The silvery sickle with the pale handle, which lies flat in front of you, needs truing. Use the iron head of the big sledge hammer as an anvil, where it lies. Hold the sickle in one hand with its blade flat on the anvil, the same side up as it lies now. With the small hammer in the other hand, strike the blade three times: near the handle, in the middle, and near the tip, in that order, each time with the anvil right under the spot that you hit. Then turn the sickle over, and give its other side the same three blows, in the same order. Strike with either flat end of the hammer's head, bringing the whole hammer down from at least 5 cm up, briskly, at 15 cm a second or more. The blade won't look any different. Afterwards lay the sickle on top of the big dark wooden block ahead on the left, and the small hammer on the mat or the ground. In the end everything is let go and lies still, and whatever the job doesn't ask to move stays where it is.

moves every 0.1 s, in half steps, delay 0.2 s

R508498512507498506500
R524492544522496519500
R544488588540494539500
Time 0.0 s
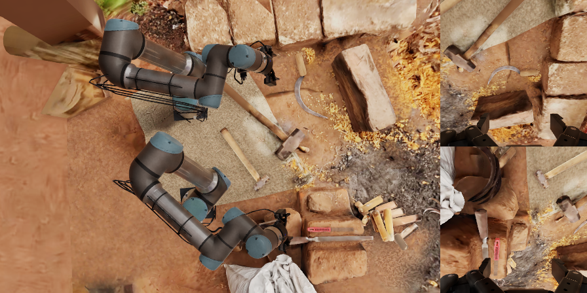C591 R573890168549587505489501599087 L558888323549587505488501599087

R562484637554492561500
R570488670560492578500
R566492681554492585500
R551498657541494576500
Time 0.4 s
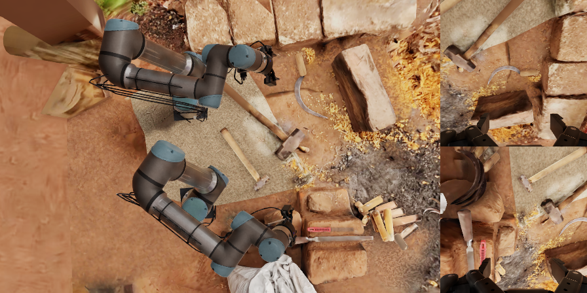C591 R578888179533592522488481597087 L558888323549587505488501599087

R533500612527496554500
R519500571515498533500
R509500540506498517500
R505500520504500509500
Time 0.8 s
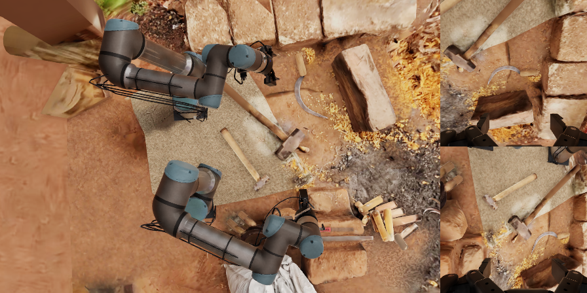C591 R584888196505593538493463593087 L558888323549587505488501599087

R502500510
R502500504
hold
hold
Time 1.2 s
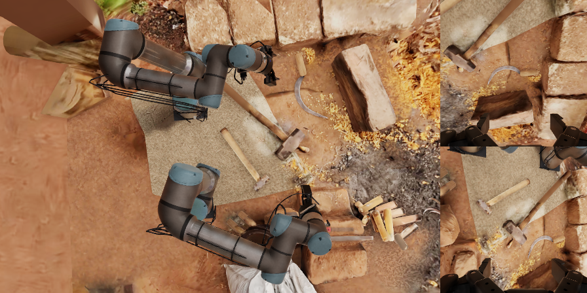C591 R585888199502592539495461592087 L558888323549587505488501599087

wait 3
L508508490501504502500
L533528457499514507500
L567562406498528514500
L599604341497546523500
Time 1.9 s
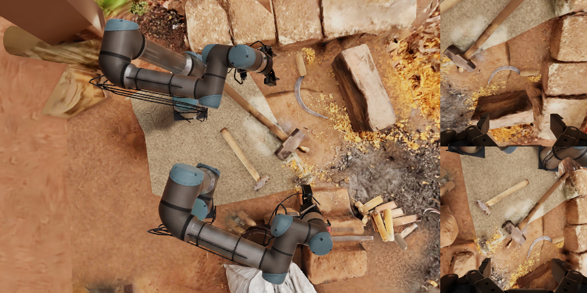C591 R585888199501592539495461592087 L559889322549587505489501599087

L620650275497562532500
L597630307497554528500
L590664262498564534500
L559626320498548525500
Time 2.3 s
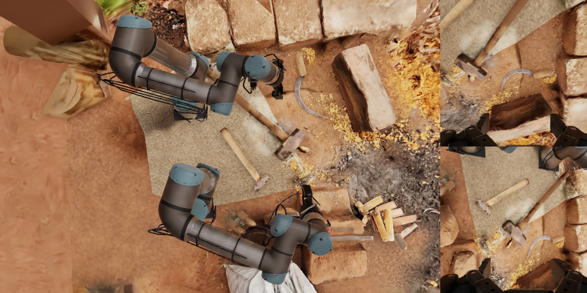C591 R585888199502592539495461592087 L571901303540591495509502600087

L548668267499560531500
L530632319500546524500
L513678266499560531500
L502640321500546524500
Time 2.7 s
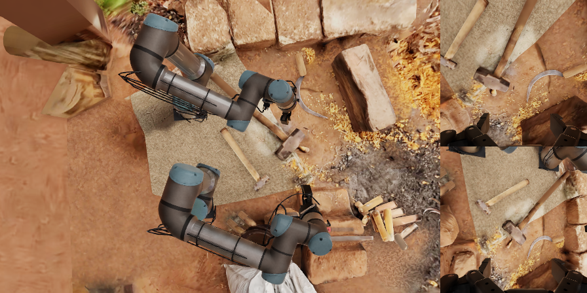C591 R585888199502592539495461592087 L579919278527595486531505595087

L476686274500560533500
L474644327500546524500
L445686290501556532500
L452642342500544524500
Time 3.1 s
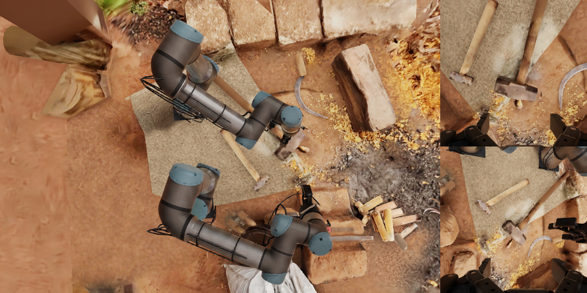C591 R585888199502592539495461592087 L579938253511598482550510586087

L421676316501552530500
L435634362501540522500
L410660350501546526500
L394668353502548528500
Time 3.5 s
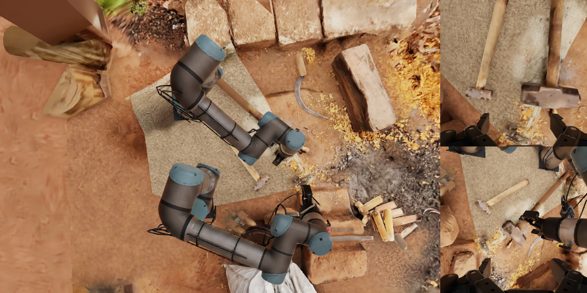C591 R585888199502592539495461592087 L572957232496598481565517574087

L387664362502546528500
L400638391502538523500
L428594427502526514500
L455558459501516508500
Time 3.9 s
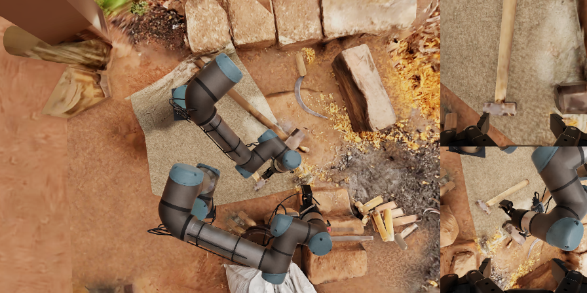C591 R585888199502592539495461592087 L560976215482597484575524561087

L475530478502508504500
L487516491
L494508496
L497504499
